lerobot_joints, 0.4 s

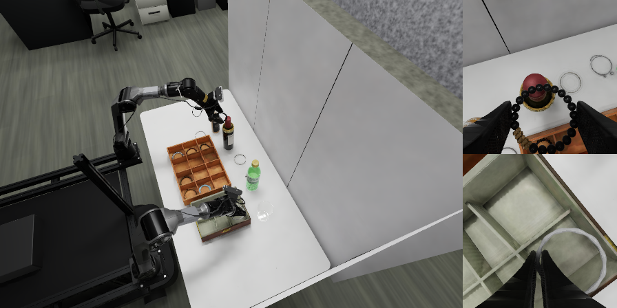R joints 7 107 -70 14 45 -53, 388 -204 81, 20 26 -94, 78 -63 0, 5. L joints -17 105 -106 2 59 1, 480 181 268, 53 -14 -84, -28 -96 -1, 62. Camera 246 -579 1133, 20 52 -83, 93 -36 0
{"right_j1.pos": 7.5, "right_j2.pos": 107.3, "right_j3.pos": -70.0, "right_j4.pos": 14.4, "right_j5.pos": 44.7, "right_j6.pos": -53.1, "right_grip.pos": 5, "left_j1.pos": -17.1, "left_j2.pos": 105.3, "left_j3.pos": -106.2, "left_j4.pos": 1.5, "left_j5.pos": 58.8, "left_j6.pos": 1.1, "left_grip.pos": 62}

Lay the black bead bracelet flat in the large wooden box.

{"right_j1.pos": 6.4, "right_j2.pos": 111.5, "right_j3.pos": -68.1, "right_j4.pos": 17.6, "right_j5.pos": 39.6, "right_j6.pos": -57.1, "right_grip.pos": 0, "left_j1.pos": -21.3, "left_j2.pos": 98.5, "left_j3.pos": -97.0, "left_j4.pos": 0.0, "left_j5.pos": 63.9, "left_j6.pos": 9.0, "left_grip.pos": 57}
